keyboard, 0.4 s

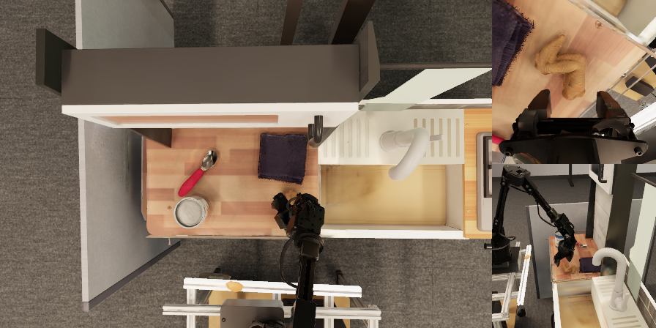R 26 870 -93, -28 95 -16, 49 0 -87, 50. Camera 911, -6 100 2, 100 6 0

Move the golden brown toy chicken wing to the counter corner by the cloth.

> a2 r44 s4
